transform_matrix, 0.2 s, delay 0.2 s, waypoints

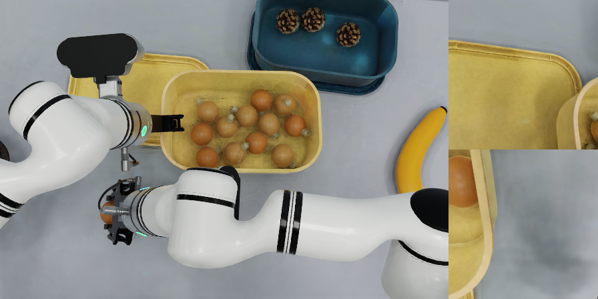R 268 149 69, 12 42 -90, -99 6 -11, 36. L 402 72 89, 30 -25 -92, -3 -97 25, 4. Camera 154 15 857, 26 -4 -96, -1 -100 4
right matrix: -0.004 -0.992 0.125 0.268 -0.907 0.056 0.417 0.149 -0.421 -0.111 -0.900 0.069; gripper: 0.036
left matrix: 0.953 -0.030 0.301 0.402 0.048 -0.968 -0.248 0.072 0.299 0.251 -0.921 0.089; gripper: 0.004

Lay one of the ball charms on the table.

right matrix: -0.001 -0.992 0.122 0.267 -0.904 0.054 0.425 0.163 -0.428 -0.110 -0.897 0.031; gripper: 0.018
left matrix: 0.953 -0.030 0.301 0.402 0.049 -0.967 -0.250 0.071 0.299 0.253 -0.920 0.088; gripper: 0.000
